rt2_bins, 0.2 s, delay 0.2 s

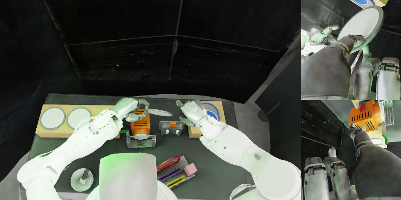R 492 -192 300, 43 21 -88, -86 -21 -47, 48, tips -52 -67 200, -50 -126 200, -26 -78 97, -6 -80 91, 13 -87 80. L 497 -33 291, 16 -76 -63, 96 -2 27, 4, tips -39 89 189, -40 101 189, -25 78 97, -4 81 92, 15 85 82. Camera 48 -43 1220, 48 0 -88, 4 -100 2

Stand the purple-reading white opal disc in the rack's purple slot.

0 127 131 127 133 133 125 129 128 128 128 128 128 128 128 128 128 128 128 128 128 128 128 128 128 128 128 128 128 255 128 128 128 128 128 128 128 128 128 128 128 128 128 128 128
